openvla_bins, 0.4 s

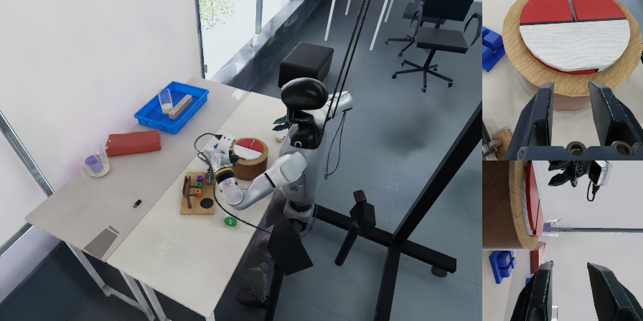R 146 -146 1302, -89 32 -32, 0 -71 -70, 26. L -23 -18 1204, 47 -2 88, 83 35 -44, 26. Camera 966, 1 -71 -70

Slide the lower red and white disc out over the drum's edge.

128 128 128 128 128 128 80 128 128 136 132 129 134 82
